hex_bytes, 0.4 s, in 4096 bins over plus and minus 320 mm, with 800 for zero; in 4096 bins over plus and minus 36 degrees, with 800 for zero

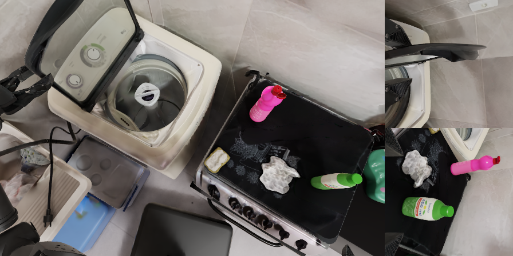R 452 653 -111, -6 57 82, 100 -1 8, 108. L -461 627 361, 53 28 80, 82 6 -57, 51. Camera 899, 0 96 28, 100 0 0

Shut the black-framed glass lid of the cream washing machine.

80080080080080080000081887B82E7E37CC8F8893
